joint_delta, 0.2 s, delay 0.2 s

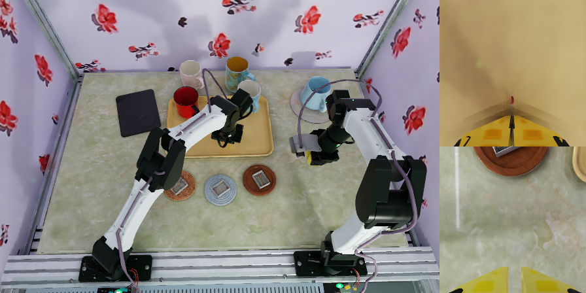R joints -2 94 73 -71 -15 -97, 282 -271 120, -2 26 -96, 100 9 0, 9. L joints -40 144 126 -59 -6 -24, 423 -28 17, 23 -6 -97, -26 -96 -1, 0. Camera -158 16 955, 51 -1 -86, -2 -100 0

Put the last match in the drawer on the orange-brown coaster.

R500500500500500500499 L505430448499501505499
